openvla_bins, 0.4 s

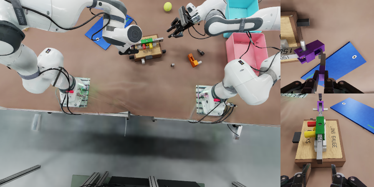R 206 -426 989, -69 25 68, -15 -97 20, 41. L -112 -361 926, -24 -28 93, -97 15 -20, 12. Camera 1035, 0 -22 -98

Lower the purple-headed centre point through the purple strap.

127 128 129 128 127 128 120 119 141 106 129 133 127 0
